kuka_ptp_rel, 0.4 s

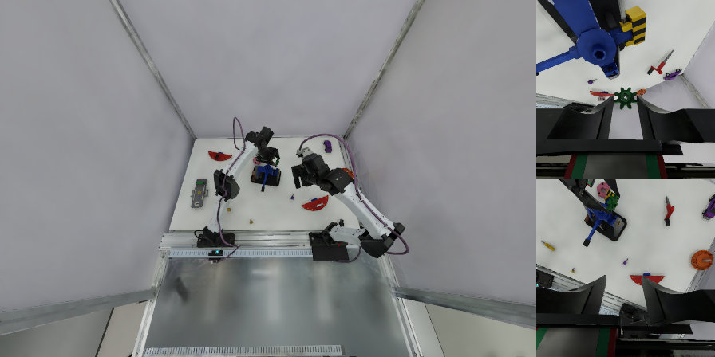R joints 38 68 80 -60 11 15, 236 -148 277, 63 25 -73, 35 -94 -3, 69. L joints -33 136 142 -78 9 -101, 409 -33 179, 18 -31 -93, 89 -36 29, 44. Camera -146 2 970, 49 1 -87, -1 -100 -2

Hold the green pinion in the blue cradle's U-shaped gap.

R: GRIP(69.3)
L: PTP_REL {A1 0.64, A2 -1.86, A3 -7.53, A4 3.88, A5 0.49, A6 -3.58}
L: GRIP(0.0)
